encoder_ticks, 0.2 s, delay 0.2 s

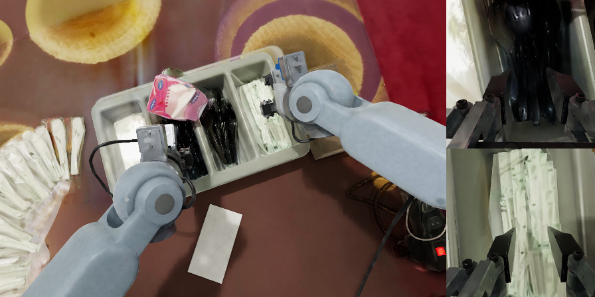R joints -19 62 -39 62 89 -38 34, 593 -177 89, 36 4 -93, 8 -100 -2, 32. L joints 38 -66 23 -85 -82 38 -55, 513 80 124, 43 -4 -90, -7 -100 2, 33. Camera 330 1 782, 25 -5 -97, -20 -98 0
1828,2756,1609,2756,3057,1612,2431,32,2478,1295,2314,1086,1115,2479,1421,33

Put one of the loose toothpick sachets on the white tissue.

1866,2765,1548,2719,3092,1623,2419,31,2443,1307,2356,1098,1072,2458,1411,33
